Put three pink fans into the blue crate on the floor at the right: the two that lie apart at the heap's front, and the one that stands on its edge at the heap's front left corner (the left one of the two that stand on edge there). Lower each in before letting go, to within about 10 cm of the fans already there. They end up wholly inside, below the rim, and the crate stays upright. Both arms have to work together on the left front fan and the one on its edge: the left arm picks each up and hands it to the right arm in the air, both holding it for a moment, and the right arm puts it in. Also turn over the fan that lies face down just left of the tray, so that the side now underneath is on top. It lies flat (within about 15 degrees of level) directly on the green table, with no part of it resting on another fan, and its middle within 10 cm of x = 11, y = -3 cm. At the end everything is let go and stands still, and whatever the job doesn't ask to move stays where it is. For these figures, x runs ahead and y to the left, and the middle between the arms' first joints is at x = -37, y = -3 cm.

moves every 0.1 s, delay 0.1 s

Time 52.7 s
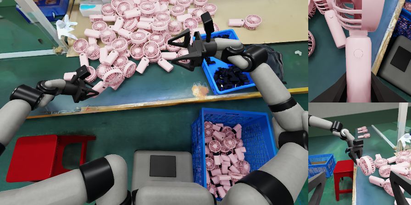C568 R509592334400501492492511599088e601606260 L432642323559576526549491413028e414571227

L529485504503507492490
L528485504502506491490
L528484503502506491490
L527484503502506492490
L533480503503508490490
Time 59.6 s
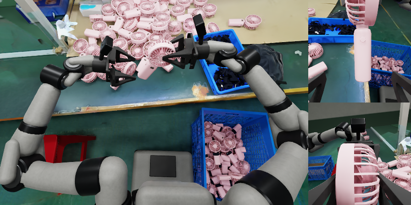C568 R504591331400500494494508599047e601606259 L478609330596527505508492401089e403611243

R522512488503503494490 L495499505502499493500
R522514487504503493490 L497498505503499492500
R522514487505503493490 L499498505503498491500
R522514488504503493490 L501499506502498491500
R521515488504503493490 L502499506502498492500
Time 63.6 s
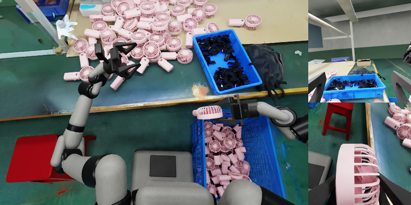C568 R546624291415552507489468594047e604574203 L482604342591460514518507402089e414644250

hold
R503503502499501499490e501501501
R510514508498503497490e503503506
R520531515497505495490e506507513
R529548521495508493490e509512520
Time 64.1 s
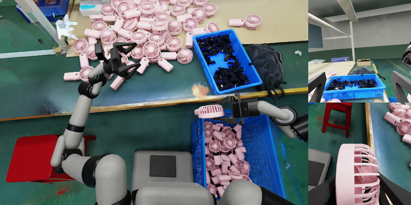C568 R549627293417555509490469595047e604575205 L482604342591460514518507402089e414644250

R538565523493511490490e511518525
R545579522492512487490e512523528
R552593517490512485490e513529531
R557604510490511483490e512534533
R560613500489511481490e511540532
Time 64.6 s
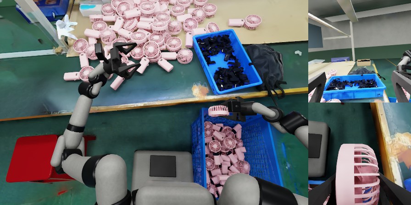C568 R574664305435575516503481598047e610586217 L482604342591460514518507402089e414644250

R561619487489509479490e508545530
R561620475489506477490e505549528
R559616464489504476490e502551524
R554609455490501477490e499553520
R548601447491497478490e496554516
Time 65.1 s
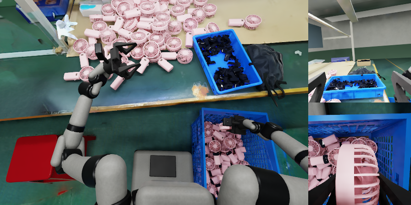C568 R609721296475597507511495599047e613608231 L482604342591460514518507402089e414644250

R542591442491494478490e493553511
R535579442492492480490e491550507
R526567444493490483490e489546503
R520555448494489486490e488541500
R513544454495489488490e489535498
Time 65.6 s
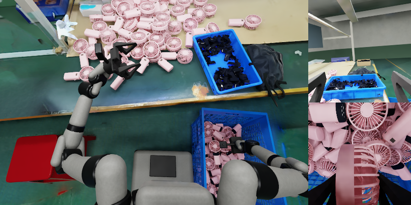C568 R630761269512599494499506600047e610632236 L482604342591460514518507402089e414644250

R509534462496490491490e490528497
R504524471497492494490e492521497
R501514481498495497490e495512498
R499507490e498505499
R500503495
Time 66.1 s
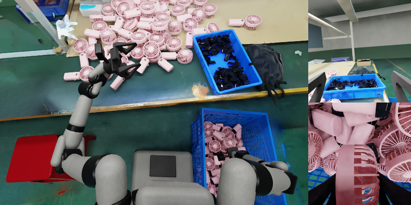C568 R633774256525596491488512598047e606643235 L482604342591460514518507402089e414644250

R500501495
R500501495
R500501496
R499501497
R500501498
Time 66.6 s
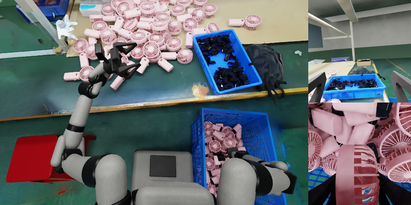C568 R633774256526596492487512598047e606643235 L482604342591460514518507402089e414644250

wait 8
R499500500500500500531
R499500500500500500531
R499500500500500500527
R499500500500500500508
hold
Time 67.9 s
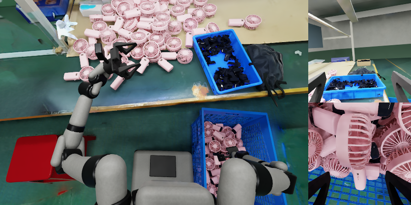C568 R634774255526596491487512598076e606643235 L482604342591460514518507402089e414644250

hold
hold
R499486501500500500513
R498472501500500500513
R497454506500500499507
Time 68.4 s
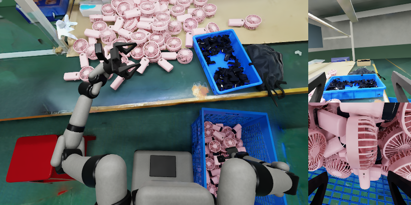C568 R631772253525596491485513598085e607639234 L482604342591460514518507402089e414644250

R500443511
R491442513500499500500
R485445514500497501500
R476451517500496502500
R471455519500495502500
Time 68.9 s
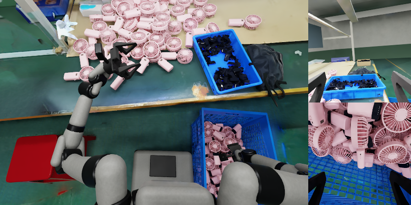C568 R624747257523597490482514597088e612616231 L482604342591460514518507402089e414644250

R468457520499494503500
R467458520499493503500
R467458520499494503500
R465458519499494504500
R465458519499494504500
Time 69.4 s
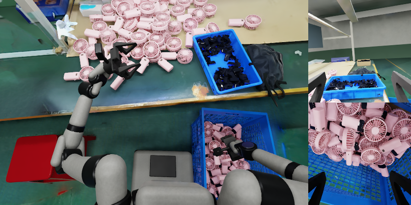C568 R606727266518598491470514594088e612602226 L482604342591460514518507402089e414644250

R466458519498495504500
R465459518498496504500
R464459519498496504500
R465457523499496504500
R465457523498497505500
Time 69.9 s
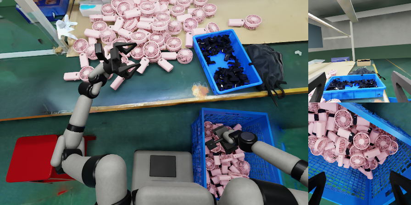C568 R588707275511599488461515591088e611593223 L482604342591460514518507402089e414644250

R464458522498497505500
R462458522498497505500
R461458521498497505500
R463458522498498505500
R463458522497499505500
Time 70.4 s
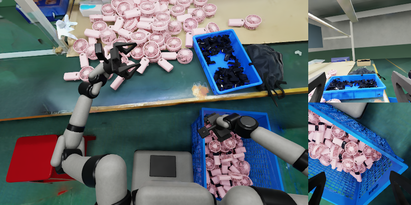C568 R570687286502599484457515589088e610590226 L482604342591460514518507402089e414644250

R463458522497499505500
R464459522497499505500
R465459522497500504500
R466459523497501504500e487493525
R464459523497500505500e485492526
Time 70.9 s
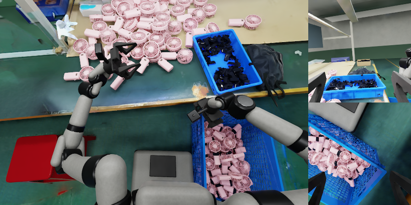C568 R552667298493597479455516588088e607589236 L482604342591460514518507402089e414644250

R471463520498500504500
R475470515498500503500
R487484507
R495493503
R500497500
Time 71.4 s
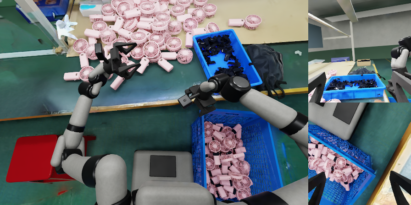C568 R541654305488596476454516587088e603588245 L482604342591460514518507402089e414644250

R501498500
R501498500
R501497500
R501497501
R500498501
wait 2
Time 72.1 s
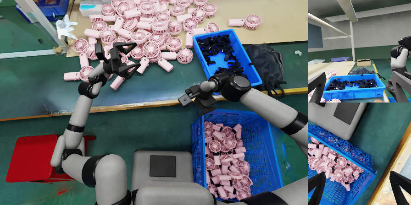C568 R541653305488596476455516588088e602588246 L482604342591460514518507402089e414644250

hold
R499498508502500500500e499502503
R495494529507500500500e495506513
R489488557513501501500e489514527
R482484579518502503500e483522538
R476479590520504506500e476529544
R474477593520507509500e469535546
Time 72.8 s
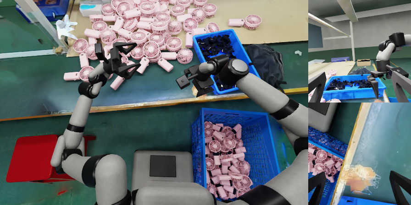C568 R539645332486599498459496591088e597593257 L482604342591460514518507402089e414644250

R475479590517510511500e464538544
R479490580512513513500e459540540
R484504566506514514500e458539533
R488518552502514514500e459535525
R490528537498512512500e464529518
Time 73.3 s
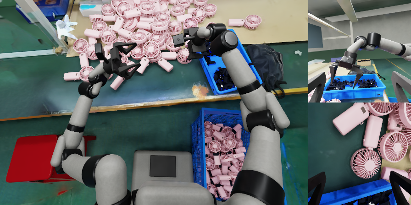C568 R534635375471592528485467593088e580610276 L482604342591460514518507402089e414644250

R490529523496509509500e471522512
R492521512497505506500e482514507
R494510504e492507502
R498503502
R500502502
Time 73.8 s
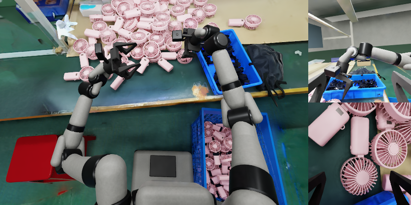C568 R531643383463589527500470596088e570618281 L482604342591460514518507402089e414644250

R500502502
R500502502
R500502502
R500502501
hold
hold
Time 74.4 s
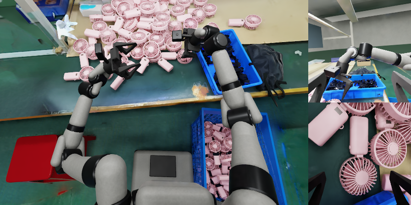C568 R532644384464589528500470595088e570618281 L482604342591460514518507402089e414644250

hold
hold
R496505501501500499469
R492510502502501499469
R487517501502501499482
R483522500501501498500
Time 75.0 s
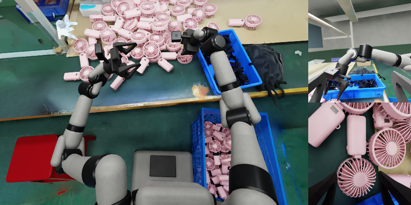C568 R531646385465588531502468595056e569619282 L482604342591460514518507402089e414644250

R482522501501500498500e493502501
R483521503502500498500e492501501
R489519503
R492514503
R494514505
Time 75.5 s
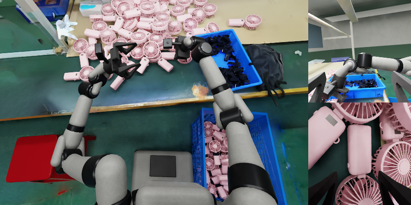C568 R523656387467588534502465594056e565622282 L482604342591460514518507402089e414644250

R495514508
R494512509
R493509509
R492505507
R491506504
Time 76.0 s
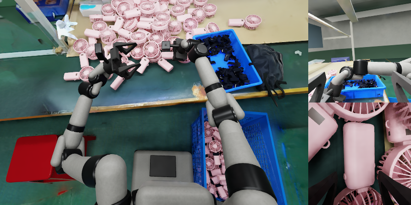C568 R522663391468589533502466594056e558621284 L482604342591460514518507402089e414644250

R493505503
R497504503
R497502503
R496502502
R496503502
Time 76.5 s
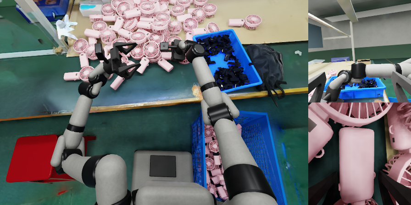C568 R521666392468589533502466594056e554619285 L482604342591460514518507402089e414644250

R496502502
R496502499501500500496
R496502497
R499504497500500500460
R501503499499500500460
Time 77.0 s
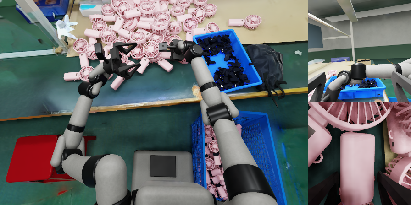C568 R519666393468588534502464593052e553619285 L482604342591460514518507402089e414644250

R502503499499500500460
R501502499499500500460
R501502499499500500460
R507500498
R513498496
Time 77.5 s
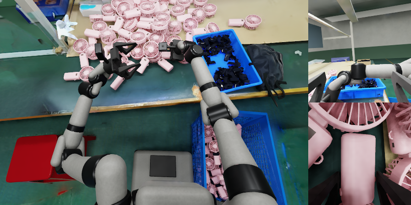C568 R519666393467588534502464593050e554619285 L482604342591460514518507402089e414644250

R513485497502500499490
R507471499504501500490
R499453497506499504490
R494440495508498506490
R493449487505497511490
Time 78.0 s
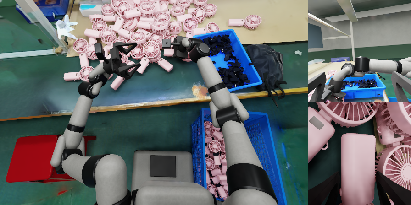C568 R522655391464585539503460591050e564622283 L482604342591460514518507402089e414644250

R492463479500496516490
R491474475498495518490
R493481476497496518490
R491480476497495518490
R489478475498495518490
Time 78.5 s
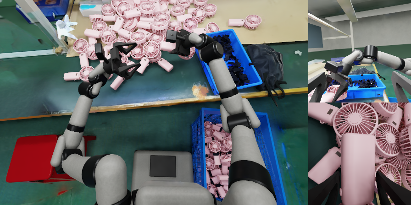C568 R515637380439570536508460591050e574628279 L482604342591460514518507402089e414644250

R488477475498495519490
R488478475498495519490
R489478475497495519490
R488477475498495518490
R488476475498495519490
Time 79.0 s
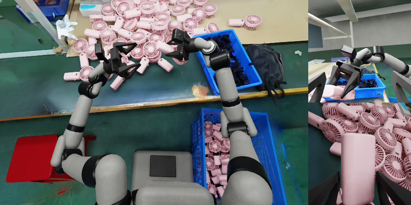C568 R509626368416547528512466593050e577639274 L482604342591460514518507402089e414644250

R486475474498494520490e487528493
R487475476498495519490
R486475474498495519490
R486474473499494520490
R488473475499495520490
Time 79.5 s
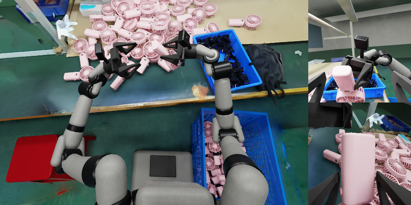C568 R502615355403517518513474596050e571652270 L482604342591460514518507402089e414644250

R491478480499496516490
R492480483499497514490
R497486492500499508490
R500492497500500503490
R502496500
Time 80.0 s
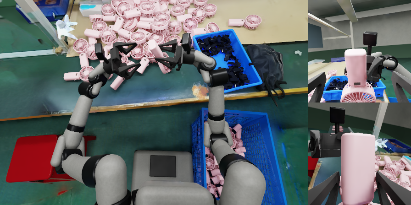C568 R498608348401496512513479597050e565659267 L482604342591460514518507402089e414644250

R502495499
R501494499
R501494499
R501496500
R500497499
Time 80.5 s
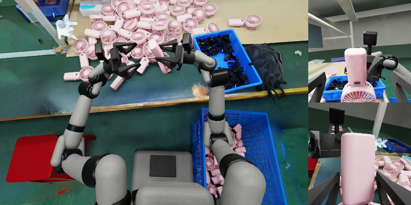C568 R498608348401496513514479597050e565659267 L482604342591460514518507402089e414644250

hold
hold
hold
hold
L505497502500500500481
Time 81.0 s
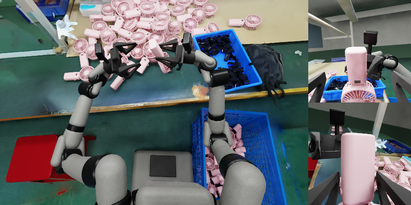C568 R498607347401495513514479597050e565659267 L482604342591460514518507402089e414644250

L511495504499500499481
L518491506499500499490
L521489506
L514491504
L511493505
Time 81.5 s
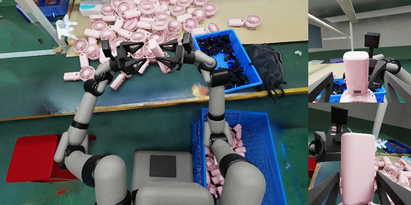C568 R498607347401495513514479597050e565659267 L489601344590459514517506402069e416644254

L511495506499500500500
L512495504
L509494504
L506497503
L505497503
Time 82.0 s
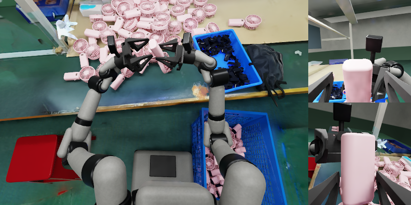C568 R498607347401495513514479597050e565659267 L493599345590459513517506402069e419644257

L505498503499499500500
L505497502
L505498502
L506498502
L506497502
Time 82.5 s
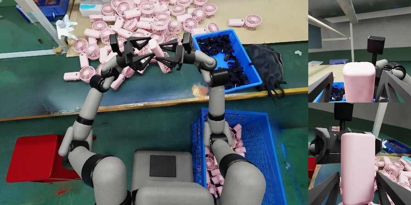C568 R498607347401495513514479597050e565659267 L496598346590458514517505402069e420644258

L503498502
L501500502499500500460
L500500501499500500460
L500500501499500500460
L500500501500500500460
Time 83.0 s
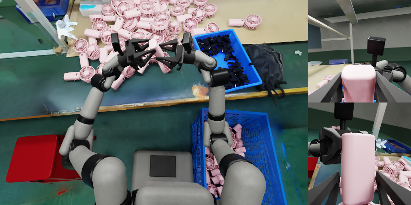C568 R498607347401495513514479597050e565659267 L497598346590459514517505402043e420644259

L500500501500500500460
L500500501500500500460
hold
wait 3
R500500500500500500526
R500500500500500500526
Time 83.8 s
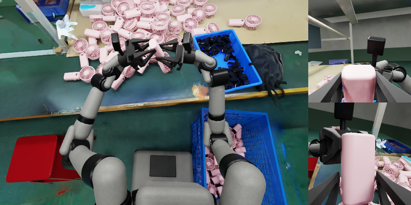C568 R498607348401495513514479597051e565659267 L497598346590458514517504402043e420644259

R500500500500500500522
R500502501500500500505 L501498498
L501499498
hold
hold
R507501500500500500516
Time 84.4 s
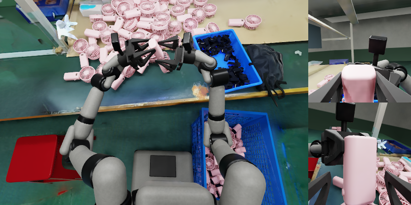C568 R498607347401495513514479597074e565659267 L496598347590458514517504402043e420643259

R514501499500500500516
R523500498500500500509 L505504499500500505490
R527502496 L509507499500501509490
R528501495 L514510497502503515490
R527500494 L516511496503503518490
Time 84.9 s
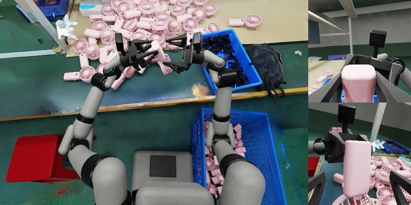C568 R507606346401494513514478596088e568660266 L500600346593466513516506401043e420641260

R527497493 L516511496503503519490
R527496493 L516512496502504519490
R526495492 L515512496502504520490
R525495492 L514512496503504520490
R525495492 L514512496503504519490
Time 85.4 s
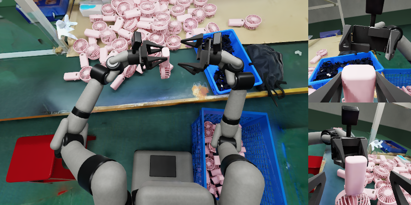C568 R521602342401494513514478596088e573659264 L509607344600499507507514401043e419631263

R526495492e519495494 L514513497502504519490
R526494492e522493493 L513514497502504519490
R527495494 L513513496503504519490
R527494494 L514512495503504518490
R526494493 L513512496502504518490
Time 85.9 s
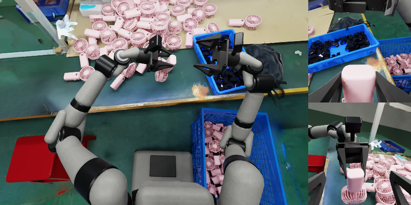C568 R534599338401494513514477596088e581657261 L516616343595533503496519402043e421620267

R526494494e521491492 L512513497502504518490
R526494494e524489491 L512513497502504518490
R528493495 L511514496502505519490
R528492495 L511514497502505519490
R526492493 L510514497502504518490
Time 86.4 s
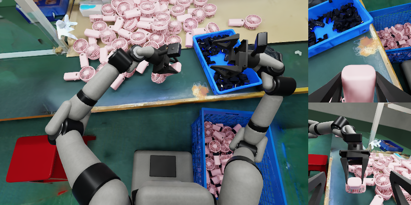C568 R547595334401494513514478597088e589654257 L521626341578562499483520403043e427610272

R526492494e522486490 L510515496502504518490
R522493495e524485488 L509516497502504519490
R520496498 L509516497502504519490
R512498500 L509516497502504518490
R505500500 L508516497502504518490
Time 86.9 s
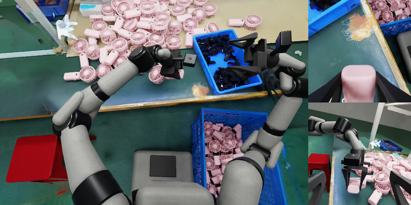C568 R557592331401495513513478597088e596649254 L525636339553584498471516406043e437602276

Re511493492 L507517497501503519490
Re514491491 L508517497502503519490
R502503503 L509516497502504519490
R501504503 L509516497501504519490
R500502502 L508516498502503519490
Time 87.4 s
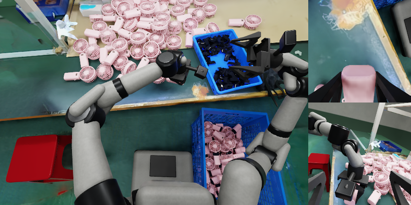C568 R558591330401495512513477596088e600647252 L529647338522598500462508408043e450595280

R500501501e510493493 L508517497502504519490e538483502
R501500501e511491492 L508519497501503515490e534487501
L507517498501502511490
L505512499501502507490
L501511500500501504490
